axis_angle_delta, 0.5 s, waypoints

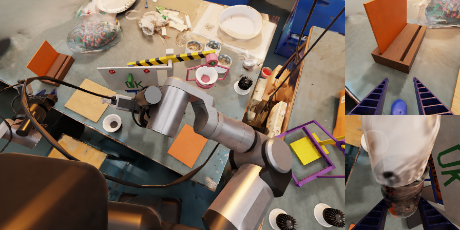R 375 -33 182, 29 46 -84, 95 -6 30, 49. L 472 470 39, 88 23 -41, 25 -97 -2, 47. Camera 146 -165 762, 35 4 -94, 11 -99 0

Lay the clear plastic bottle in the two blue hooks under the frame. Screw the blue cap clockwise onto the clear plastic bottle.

right position: 0.0 0.1 0.0; rotation: 0.05 -0.51 0.86 0.1; gripper: 3.8
left position: 0.3 -0.9 0.5; rotation: -0.10 0.99 0.01 32.2; gripper: 4.8
